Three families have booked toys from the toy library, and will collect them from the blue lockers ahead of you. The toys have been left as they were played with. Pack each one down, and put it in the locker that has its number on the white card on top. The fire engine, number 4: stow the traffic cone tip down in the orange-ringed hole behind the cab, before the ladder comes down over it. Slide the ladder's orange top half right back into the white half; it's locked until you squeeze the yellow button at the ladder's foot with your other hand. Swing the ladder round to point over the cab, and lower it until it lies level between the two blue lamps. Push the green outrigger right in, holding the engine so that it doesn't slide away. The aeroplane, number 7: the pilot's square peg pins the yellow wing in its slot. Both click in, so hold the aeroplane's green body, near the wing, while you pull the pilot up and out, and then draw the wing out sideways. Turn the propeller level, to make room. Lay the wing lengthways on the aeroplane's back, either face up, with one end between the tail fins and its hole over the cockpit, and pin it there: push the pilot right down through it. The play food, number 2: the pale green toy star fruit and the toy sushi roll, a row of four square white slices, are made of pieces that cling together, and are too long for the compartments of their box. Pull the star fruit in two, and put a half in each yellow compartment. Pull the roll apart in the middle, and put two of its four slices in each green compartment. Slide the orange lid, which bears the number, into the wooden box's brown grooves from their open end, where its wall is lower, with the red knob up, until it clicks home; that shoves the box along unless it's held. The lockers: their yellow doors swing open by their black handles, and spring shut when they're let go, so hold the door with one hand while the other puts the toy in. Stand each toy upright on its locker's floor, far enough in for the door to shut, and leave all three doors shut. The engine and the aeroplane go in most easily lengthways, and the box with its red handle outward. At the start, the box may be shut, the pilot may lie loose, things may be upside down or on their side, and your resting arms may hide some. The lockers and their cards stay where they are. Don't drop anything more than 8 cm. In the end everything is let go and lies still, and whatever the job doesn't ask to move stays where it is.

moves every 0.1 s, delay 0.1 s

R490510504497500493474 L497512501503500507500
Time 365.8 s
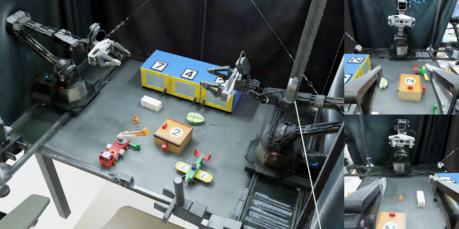C542 R528684503410493542542498591067 L456689537591497459459493409068

R479521508493499486474 L493524502507500513500
R472525511491499482485 L491530503509500517500
R469523512491499481500 L491528503510500518500
R469522513491499482500 L492523502510500517500
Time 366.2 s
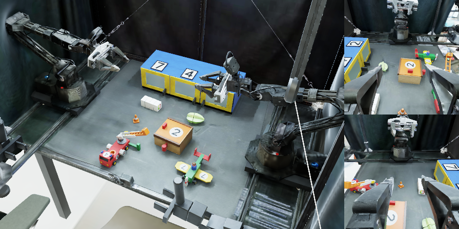C542 R522693506410513541541498591042 L454699538590516459460493409068

R469522513491500482500 L493520502510501516500
R479512509494500489500 L496510501507501509500
R478511508494499489500 L497509500506501510500
R474513510493499488500 L496513500507501513500
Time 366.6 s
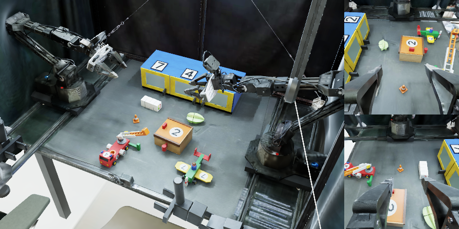C542 R513703510415536539541498591041 L451708539585537462461495408068

R478509507494499491500 L498509499506501510500
R477510508493500491500 L498509499507502510500
R474513510493500489500 L497510499507502512500
R478510510494500490500 L498507499506502510500
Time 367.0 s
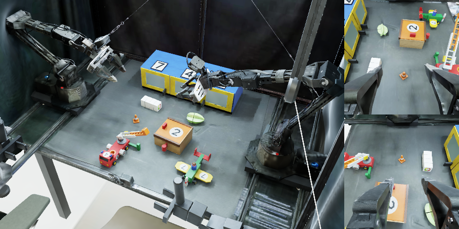C542 R505710512422552534539499592041 L449713540578552465461496408068

R477511510494501490500 L498507500506501510500
R473513513494501489500 L498509501507501512500
R475511512495501490500 L499507500506501510500
R473511511495500490500 L499507499506501510500
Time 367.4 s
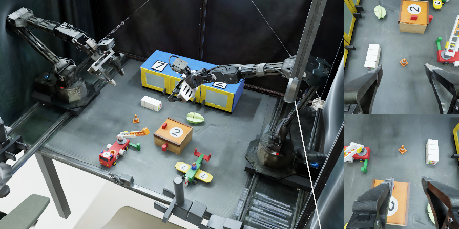C542 R498719516432567529539500592041 L447719541569566469461497408068

R471513511495500490500 L498507499506502511500
R471512511495500491500 L499507499506502511500
R471513512495501491500 L499506499506501511500
R469513512496501491500 L500505500506501510500
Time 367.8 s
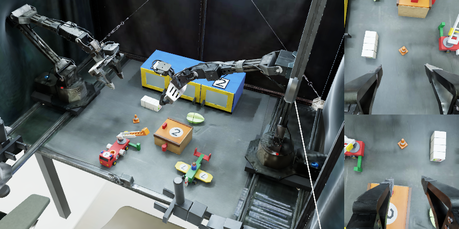C542 R489728520444579524539500592041 L445723541558577473460498408068

R468515512496500490500 L499506500506502511500
R477504508498500494500 L501502499504501507500
R476503507498500495500 L501502500504501506500
R471506509497501495500 L501502499504501508500
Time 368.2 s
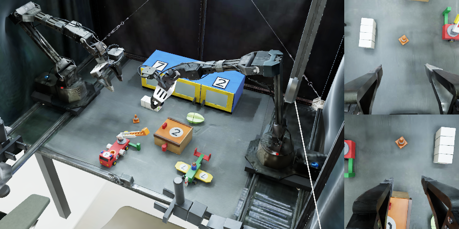C542 R482737524456587520540500592041 L444727541547586478460499408068

R467511509497500493500 L500504500505501510500
R475503506498500496500 L501502499504501507500
R475502506499500497500 L503498499502501502500
R473502506499500498500 L504495499
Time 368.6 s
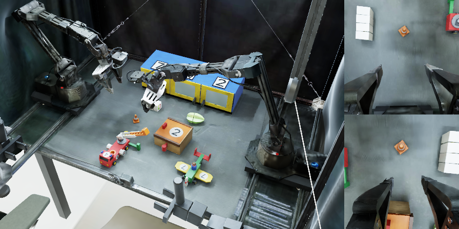C542 R474745527465592516540500591041 L442729542537591483460499408068

R473503507499501498500 L504494499
R476498506500500499500 L504494498
R481492504501500500500 L504494499
R484491502 L503496499
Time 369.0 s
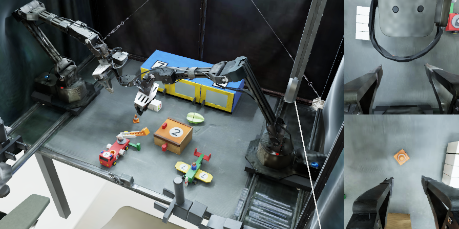C542 R468752530472595513541499591041 L443729542537591483460499408068

R486492502 L502497499
R487491501501500503500 L501498499
R488489501501500504500
R488489501501500504500
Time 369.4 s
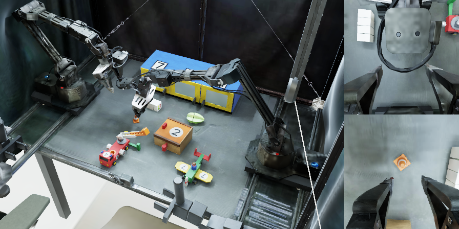C542 R466756531474596513541499591041 L443728542538591483460500408068

R488487502501500504500
R488488501501500504500
R489486501501500504500
R490484501501500504500
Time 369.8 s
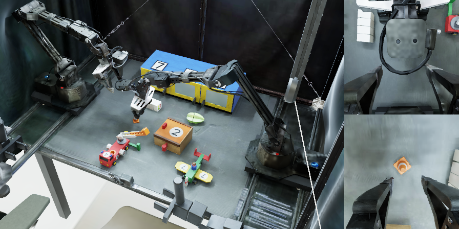C542 R465758531474596513541499591041 L443728541538591483459500409068

R491481501501500504500
R492481501502500504500
R492481500502500504500
R492481500501500504500
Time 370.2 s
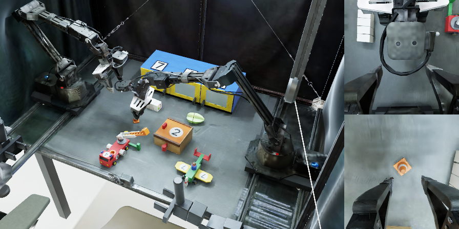C542 R464759531474596513541499591041 L443728541538591483459500409068

R493481500501500504500
R494484499501500503500
R496487499
R498492500
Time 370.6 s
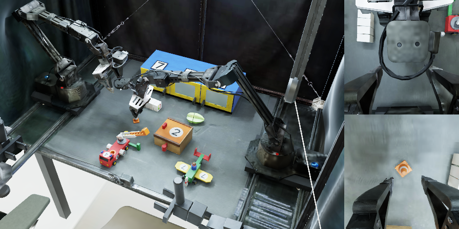C542 R463756531472595513541499591041 L443728541538591483459500409068

R500496501
R500498500
hold
hold
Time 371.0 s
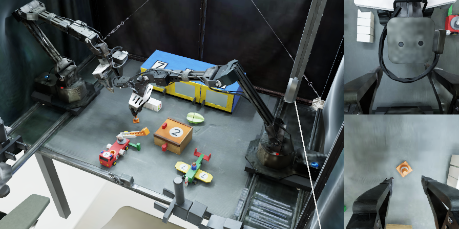C542 R462754531471595514541499591041 L443728541538591483459500409068

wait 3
R499508500
R498514499500499499500
R497518497
R498520497
R498521498
R499521498
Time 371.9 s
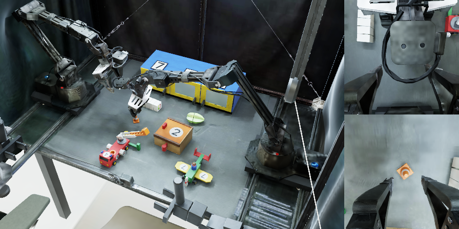C542 R461756531470594514540499592041 L443728541538591483459500409068

R499521500
R498520500
R498519499
R498518499
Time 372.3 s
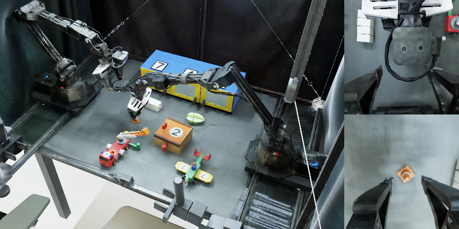C542 R460759531471595514540499592041 L443728541538591483459500409068

R499515500
R500513498
R500511498
R500511498
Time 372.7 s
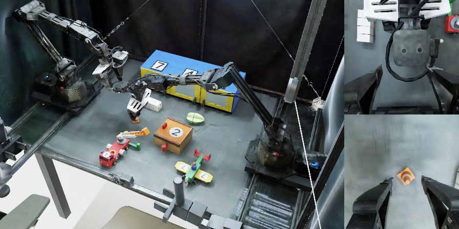C542 R460760532471595514540499592041 L443728541538591483459500409068

R500511498
R501511498
R500508499
R500505500
R500503500
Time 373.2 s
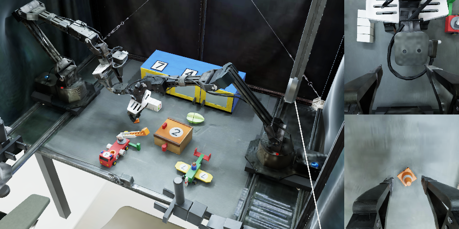C542 R460763531471595514540499592041 L443728541538591483459500409068

hold
hold
hold
hold
R501500500499500499460
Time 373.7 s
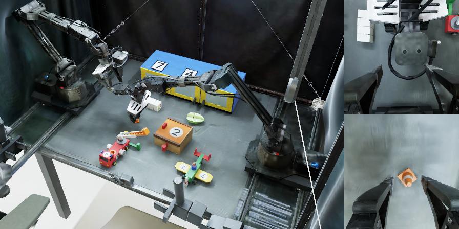C542 R460763531472595514540499592041 L443728541538591483459500409068

R500500500499500499460
R501500500500500499474
R500500500500499500487
R501500500500500500487
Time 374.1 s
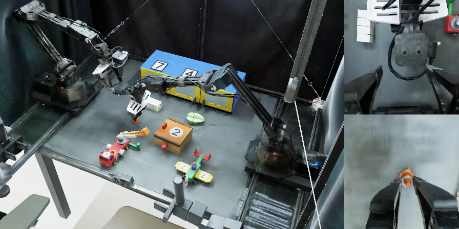C542 R460763531472595513540499592014 L443728541538591483459500409068

R501500501500500500487
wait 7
R503486501502498501490 L504494507502502496476
R506471503503497502490 L507488513503504491476
R507457504505496503490 L510483518504504488487
R504464505504497503490 L508489514503502491500
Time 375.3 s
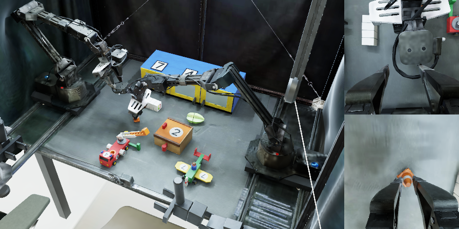C542 R461759531471595514537497593014 L445725543543589483456504410045

R508467507506496503490 L508491514504501492500
R514466510508494504490 L510490516505502490500
R517458513510493506490 L512488520505502488500
R513468512507495504490 L508493516504501492500
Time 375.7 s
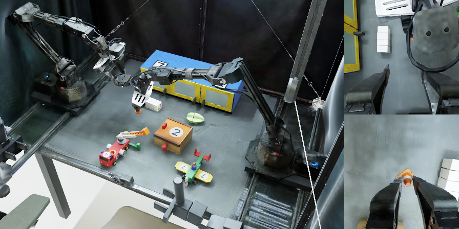C542 R464748532467592519531491595014 L449721548553583485454514412044

R513469513508494505490 L512494517504499491500
R515468514511492505490 L517494520506499489500
R514467514511493506490 L518493521506498488500
R513470517513493506490 L522494523507497487500
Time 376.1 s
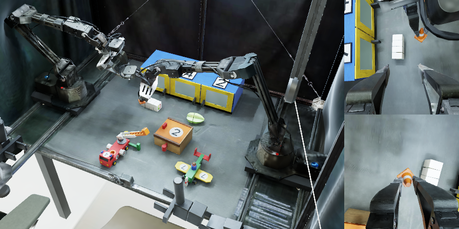C542 R468737536459588526522482596014 L454717554564576489457524413044

R513474521515491506490 L526494526508497484500
R509482516511494505490 L520496520506497489500
R508489519512494505490 L520496520507498488500
R507494521514492505490 L523496520509500486500
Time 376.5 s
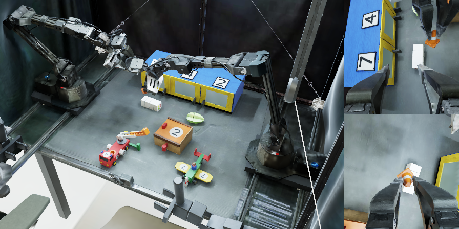C542 R472729542451580534514469594014 L462714561576565497464538415044

R507498522517490505490 L525493519510502483500
R507499523518490505490 L524492517509503482500
R507500518518489505490 L520493509509507483500
R507499515518488505490 L517495504509510484500
